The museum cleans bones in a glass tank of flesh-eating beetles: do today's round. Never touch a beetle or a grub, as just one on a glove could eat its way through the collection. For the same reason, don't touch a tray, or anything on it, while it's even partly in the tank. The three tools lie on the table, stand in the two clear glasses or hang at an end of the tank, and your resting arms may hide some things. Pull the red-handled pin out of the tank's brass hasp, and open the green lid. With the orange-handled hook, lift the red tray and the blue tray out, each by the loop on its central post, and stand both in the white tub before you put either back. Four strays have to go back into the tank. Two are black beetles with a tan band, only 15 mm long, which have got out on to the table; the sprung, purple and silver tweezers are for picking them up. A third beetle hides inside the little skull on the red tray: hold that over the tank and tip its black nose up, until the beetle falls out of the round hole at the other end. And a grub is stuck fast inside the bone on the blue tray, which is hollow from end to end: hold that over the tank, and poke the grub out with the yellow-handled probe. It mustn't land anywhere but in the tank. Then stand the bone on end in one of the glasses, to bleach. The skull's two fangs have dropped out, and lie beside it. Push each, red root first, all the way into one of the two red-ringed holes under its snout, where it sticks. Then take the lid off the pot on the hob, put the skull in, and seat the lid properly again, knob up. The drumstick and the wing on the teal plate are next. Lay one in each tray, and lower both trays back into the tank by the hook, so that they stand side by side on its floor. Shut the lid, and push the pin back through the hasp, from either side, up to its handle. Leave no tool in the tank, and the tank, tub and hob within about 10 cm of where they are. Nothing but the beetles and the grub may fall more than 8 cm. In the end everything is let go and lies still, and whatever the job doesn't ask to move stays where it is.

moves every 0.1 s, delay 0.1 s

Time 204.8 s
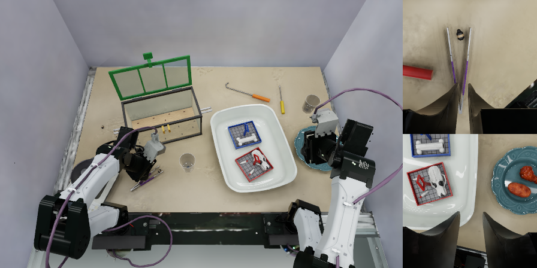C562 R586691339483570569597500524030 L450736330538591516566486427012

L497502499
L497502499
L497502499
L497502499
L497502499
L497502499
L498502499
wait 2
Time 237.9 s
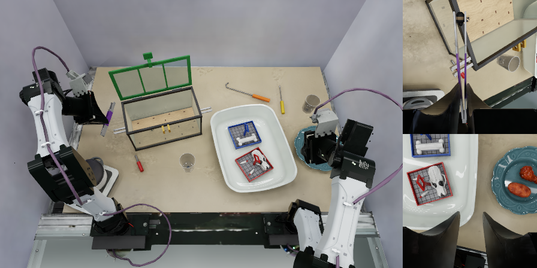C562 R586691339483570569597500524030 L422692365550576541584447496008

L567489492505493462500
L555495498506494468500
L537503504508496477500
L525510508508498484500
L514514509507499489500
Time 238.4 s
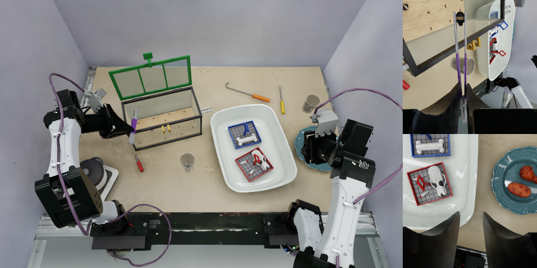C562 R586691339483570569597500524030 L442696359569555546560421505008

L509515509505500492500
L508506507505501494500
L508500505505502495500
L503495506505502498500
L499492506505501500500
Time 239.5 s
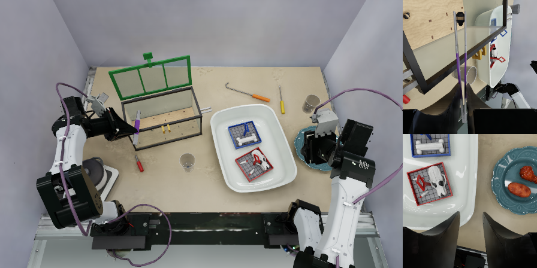C562 R586691339483570569597500524030 L443701362570551550557418504008

L502492504504502499500
L502493504504501499500
L502493503504501499500
L502493503504501499500
L502493503504501499500
L502493503504501499500
L502493503504501499500
L502493503503501499500
L502493502503501499500
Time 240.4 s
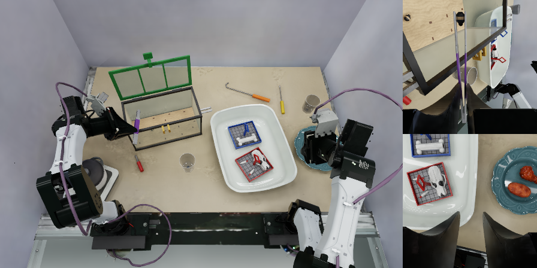C562 R586691339483570569597500524030 L443701362570551551558419502008

L502494501
L502494501
L503494501
L503494501
L503494501
L503494500
L503494500
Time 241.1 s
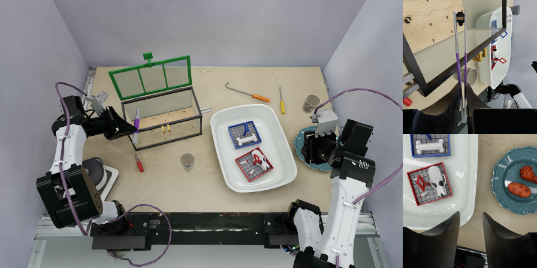C562 R586691339483570569597500524030 L442701363569551551558419502008

L502494500501501499504
L502494500
L502494500
L502494500
L502495500
L502495500
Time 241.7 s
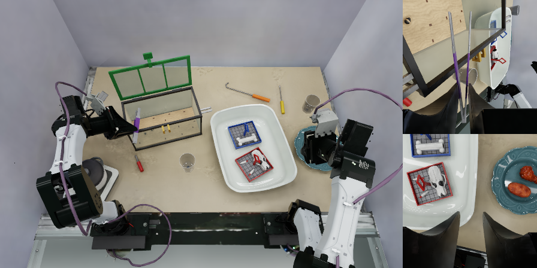C562 R586691339483570569597500524030 L442700363569550551558419501013

L502497499
L502498498
L501498498
L501498498
L501498498
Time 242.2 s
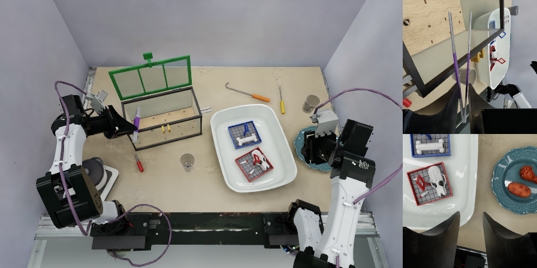C562 R586691339483570569597500524030 L442700363570550552558418501013

L501498498
L502498498
L501499498
L501499499
L501499499
L501499499
L501499499
hold
L501499499
hold
R500509505498502500500 L503484494501501499500
R500518510497504500500 L505469490
R502526526497506500500 L496461489500499503500
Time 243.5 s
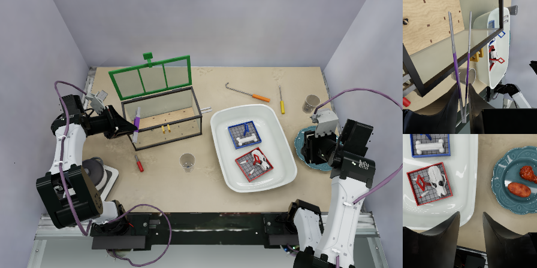C562 R586692339483570569597500523031 L443698363570550551557418501013

R505530540497508500500 L487460490498498507500
R510530559499510499500 L476476487495498513500
R513530571501512498500 L467493483493498519500
R514523582504512497500 L454512480490498528500
R514515589508512497500 L445523479489498534500
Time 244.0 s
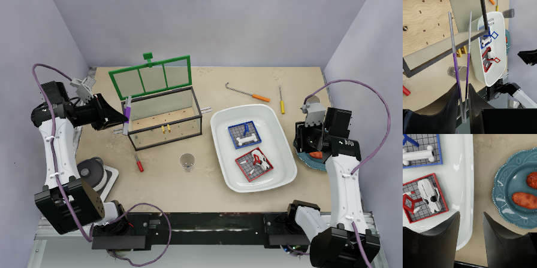C562 R586705354486577562598504518031 L438681361564553555566425497013

R514513590509512497500 L437531493491499538500
R514509593511512497500 L434537506493499539500
R512512592510512497500 L438547528493500536500
R511517589508512497500 L441554544494500533500
R509519584506511497500 L442556558496500530500
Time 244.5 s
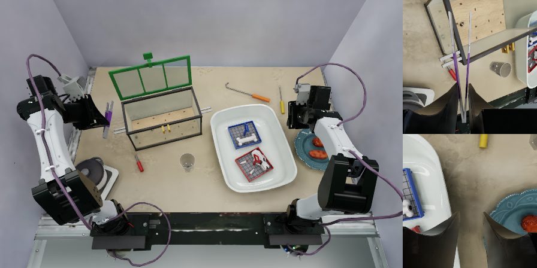C562 R589719383493579561600503507031 L420689363540576552588453501013

R509519581506511497500 L443555566498500528500
R508515571505510497500 L443552570500499528500
R507512560505509498500 L443550571501499528500
R505508541503507498500 L446548569502499527500
R503505527501506498500 L447546566501498526500
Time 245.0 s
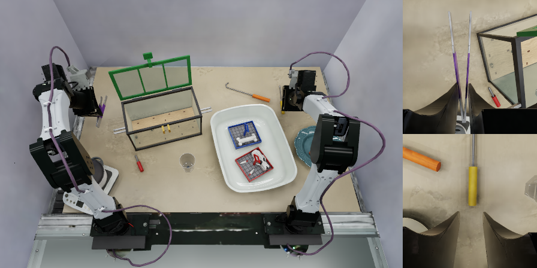C562 R592731408500579561600502497031 L404709385521586547597476501013

R501500515501504498500 L452541556501498523500
R499497510501503498500 L457536547501498521500
R500495507502501499500 L467531533501498518500
R502494510503499499500 L473526525501498515500
R502494509503499499500 L480532513498499512500
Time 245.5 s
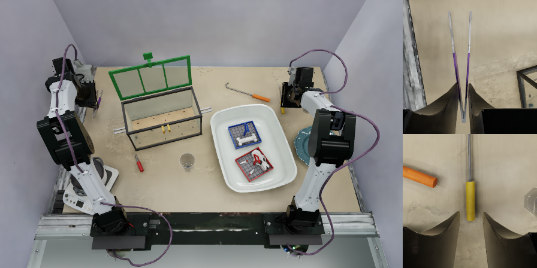C562 R593732412502579561600501495031 L392722402506588548600492501013

R502494509503499499500 L484539506496499509500
R502495508503499499500 L486541502496499508500
R501495508503499499500 L489542500496499507500
R501495508503499499500 L491543497496499506500
R500495508503499499500 L492544497496499506500
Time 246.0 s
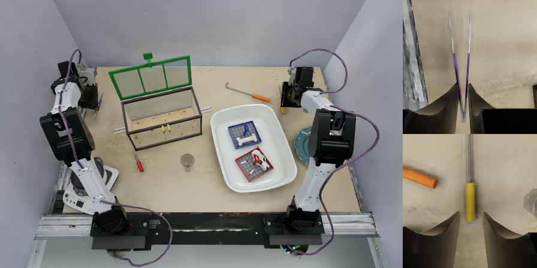C562 R593732413502579562600501495031 L390731406502588548600497501013

R500495508503499499500 L492542496497499506500
R500495508503499499500 L492540496497499506500
R501495508503499499500 L493525502499500505500
R501495508503499499500 L493512510502500504500
R501495507503499499500 L494508508502500504500
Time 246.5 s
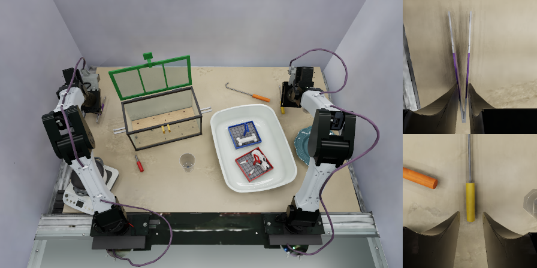C562 R593732413502579562600501495031 L389739406502588547600498501013

R500495507 L494507507501500504500
R500496506 L495507506501500504500
R500496506 L495508504500500504500
R501496506 L495508504500500504500
R501496506 L495508503500500504500
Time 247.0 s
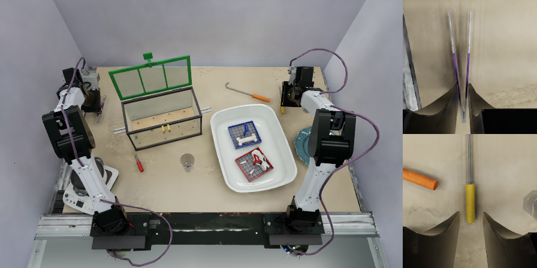C562 R593732413502578562600501495031 L389739407501587549600498501013

R501496505 L495508503500500504500
R500496506 L495509503499500504500
R500496505 L496509502499500504500
R500496505 L496509502499500504500
R500496506 L495509502499500504500
R500496506 L495509502499500503500
R500496505 L495509502499500503500
R501496505 L495509502499500504500
R501496506 L491520496496499506500
R500496505 L488531491494498508500
R500496505 L488530491494498508513
R500496505 L489528490494498508513
R500496505 L491524490494498506509
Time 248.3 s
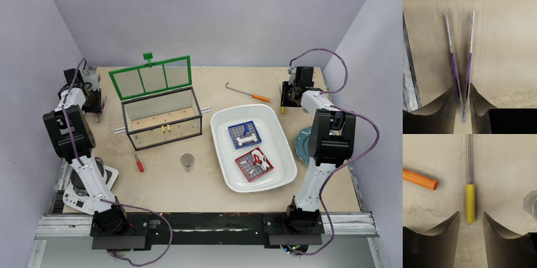C562 R593732413502578562600501495031 L388741407499587549600500501021

R500496506 L492521491495498506500
R500496505 L493520491495498505500
R501496505 L493520491495498505500
R501497504 L497510496497500503500
R500497504 L501501501500501500500
R500497504 L500501501
R500497504
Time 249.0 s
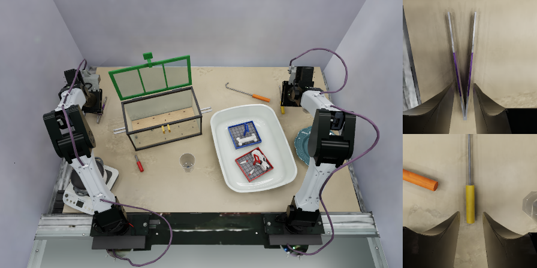C562 R593732414502578563600501495031 L388741408499587549600500501025

R500497504 L498502500
R500497504 L497503499
R500497504 L496503499499499503500
R500497504 L496503499499499503500
R500497504 L496503499499499503500
R500497504 L496503499499499503500
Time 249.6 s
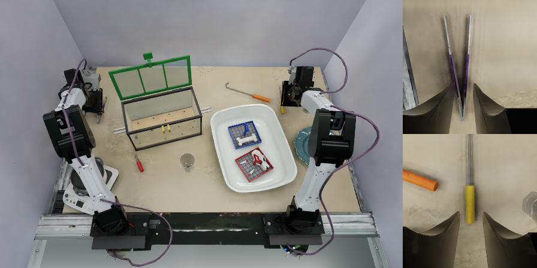C562 R593731414502578563600501495031 L389741408501587550600499500025

R500498503 L496503499499499503500
L496503499499499503500
L496503499499499503500
L496503499499499503500
L496503499
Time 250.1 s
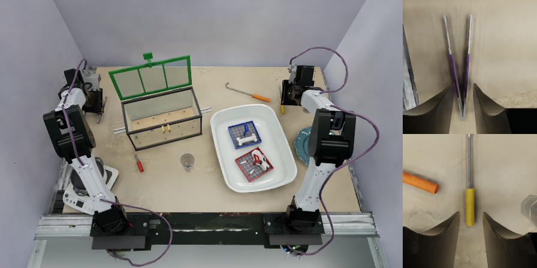C562 R593731415502577564600500496031 L389741408500587549600499500025

L497503499
L498503499
L499503499
L500503499
L500503499
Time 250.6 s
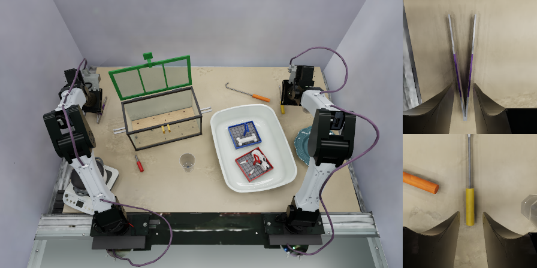C562 R593731415502577564600500496031 L388741408498587549600502501025

L500503499
R495517494497499500500 L501503499
R489534489495497500500 L501503499
R490543491495497501500 L501503499
R491548491494498501500 L501503499
R493533503498498500500 L501503499
R495515513503499500500 L501503499
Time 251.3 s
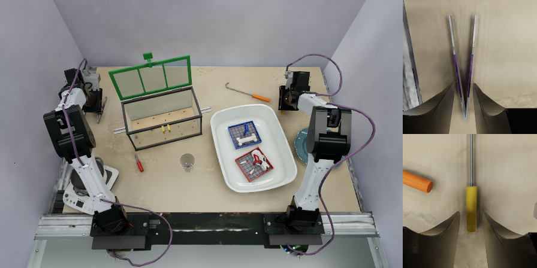C562 R592741414501579561600501497031 L388741408498587549600502501025

R499503512504499499500 L500503498
R503501507502500500500 L500503498
R502502502 L500503498
R501502499 L500503498
R499502499 L500503498
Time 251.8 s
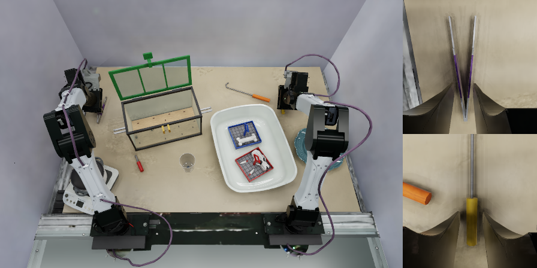C562 R592742418501577564600501497031 L388741408498587549600502501025

R499502499 L500503498
R500502499 L500503498
R500502499 L500503498
R500502499 L500503498
R499502499 L500503498
R500502499 L501503498
R500502499 L500503498
R500502498 L500503498
R500502498 L501503498
R500502498 L501503498
R500501499 L501503498
R500500500500500500500 L501503498
L501503498
L500503498
L500502498
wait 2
R500500499500500500469
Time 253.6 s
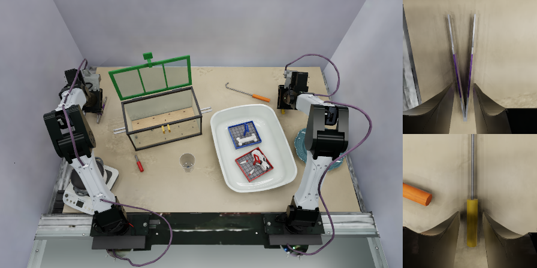C562 R592742418501577564600501497031 L388741408498587549600502501025

R500500499500500500469
R500500499500500500479
R500500499500500500487
R500500499500500500487
R500500499500500500487
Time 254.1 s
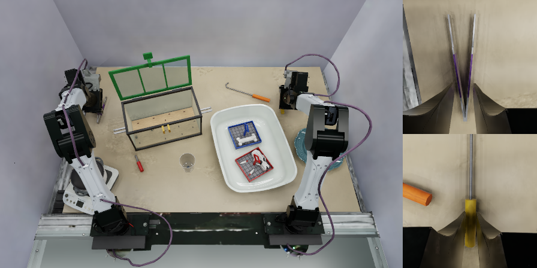C562 R592742418501577564600501497013 L388741408498587549600502501025

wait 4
R500477498502500500490 L499476503502500500500
R500454498504500500490 L498452506505500501500
R494436495504498500490 L502435503505501500500
R489420494504497500490 L506419503507502499500
R480427482502492500490 L509422484506503499500
R473444466498488500490 L512431464504503498500
R458459447494480500490 L519441445503505497500
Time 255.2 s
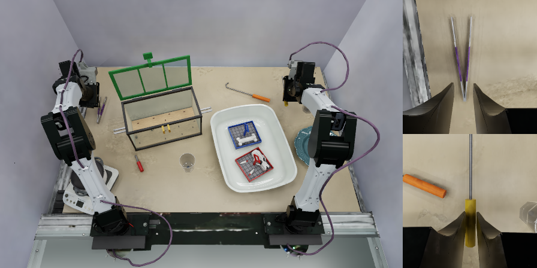C562 R591723417499574568600501500013 L389728406499587550600501500025

R447467436493474500490 L523451432502507497500
R441467431493470500490 L525454428503508497500
R439462430495467500490 L526453429505509498500
R440453434499467500490 L528451431506510498506
R440447436500466500490 L529452430506510498506
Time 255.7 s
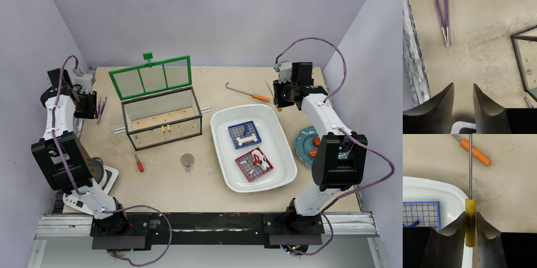C562 R572707398480575563595500530013 L397712382504586551600500492026

R440452434499466499490 L529455430505510497506
R441457431497466499490 L530460429503510496500
R438463431497464499490 L528467436501510496500
R437467430497463499490 L527473443500509496500
R433479433496461499490 L522477459501508497500
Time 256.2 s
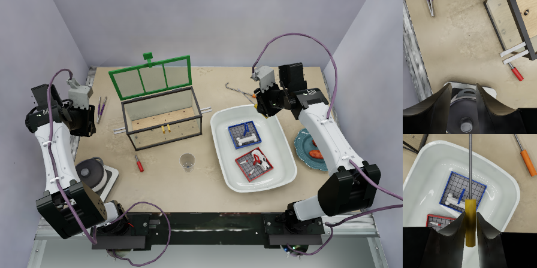C562 R549690377456574551574498567013 L406695358509581557598501483032

R430490436494459498490 L516477471502506497500
R429497439494458498490 L511483483502504498500
R428499442495457498490 L508487490502503498500
R428502444496457499490 L504494497501502499500
R428501445496457499490 L502501499500501501500
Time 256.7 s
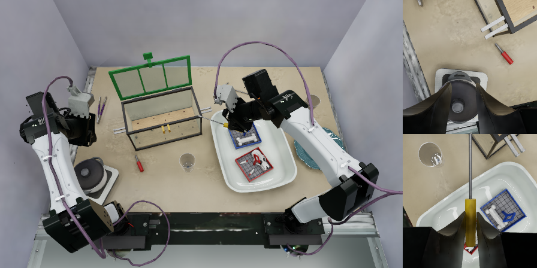C562 R520686355438575521531499595013 L409691350513582556598500478032

R429500445497457499490
R429499446497457499490
R431508448497459499490
R434516451496461498490 L499497501
R439534463497468499490 L499497501
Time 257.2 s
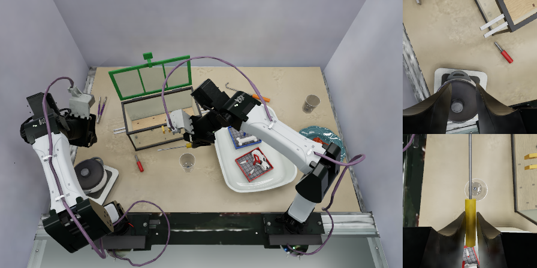C562 R490688338436576487478499598013 L409692349513582555597500478032

R442545473498473500490 L500497500
R455565482497481499490 L500497500
R459574490497486499490 L500497500
R460564496498490502490 L500497500
R459553499499492505490 L500497500
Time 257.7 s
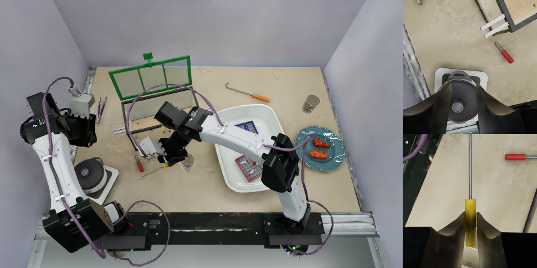C562 R471710331446578468452503588013 L409692349513582555597500478032

R471545496499493504490 L500497500
R482539492498494502490 L500497500
R490531490497495501490 L500497500
R494530489496496500490 L500498501
R497531489496497500490
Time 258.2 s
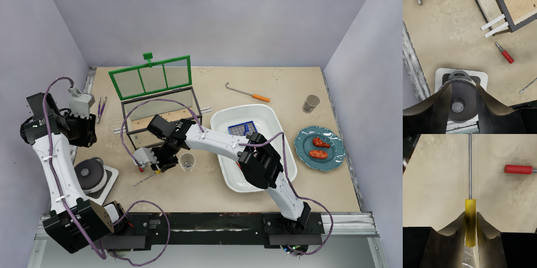C562 R463728332447578466448501585013 L409692349512582556597500478032

R498531488496497500490
R499530488496497500490
R498529489497497500490
R499527489497498500490
R500525489497498500490
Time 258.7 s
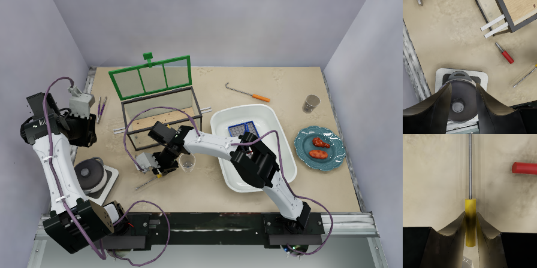C562 R462738332447577466448502585013 L409692349512582556597501477032

R495512496498499502490
R490500505500500504490
R491496504500500503490
R494497502
R496497500
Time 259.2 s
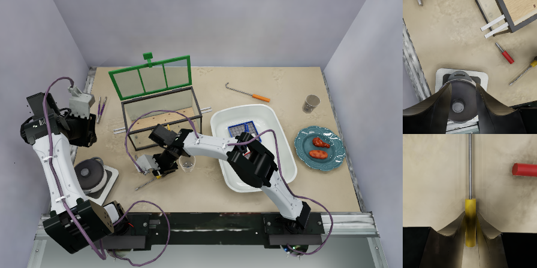C562 R461741333445577467447499585013 L409692350512582556597501477032

R498498500
R498499499
R498499499
R498499499
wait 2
R499499499
R499499498
R500499498
R500500497
